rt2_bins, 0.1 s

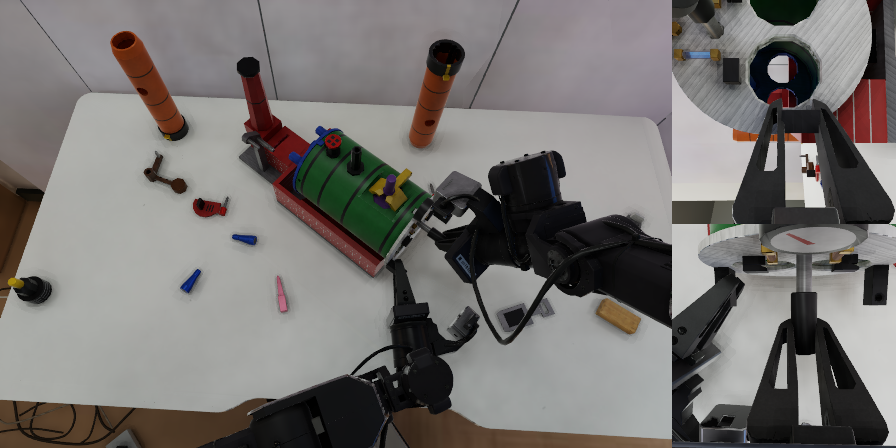R 377 -141 136, 33 43 -84, 78 -63 -2, 15. L 347 -80 74, 99 14 1, 1 -1 -100, 20. Camera 146 11 729, 39 1 -92, 4 -100 0

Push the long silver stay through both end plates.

0 129 130 128 128 128 128 255 128 128 128 128 128 128 254
